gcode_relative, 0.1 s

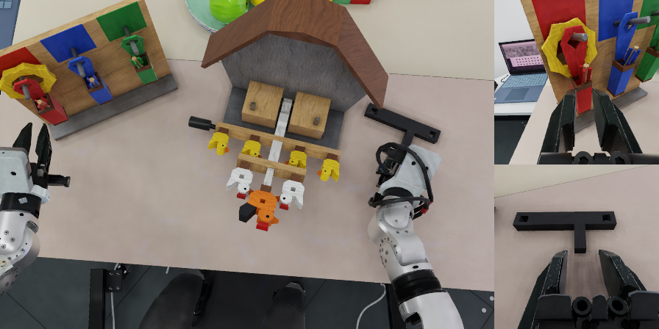R 368 -308 27, 81 -28 -51, -33 -94 0, 32. L 328 271 170, 98 7 -18, 5 -99 -11, 16. Camera 141 -49 820, 24 2 -97, 7 -100 0

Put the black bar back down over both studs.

T1 G91 G1 X5.6 Y-1.1 Z-3.0 A-0.2 B-0.1 C0.2 S33.2
T2 G91 G1 X0.0 Y0.0 Z0.0 A0.0 B0.0 C0.0 S16.6
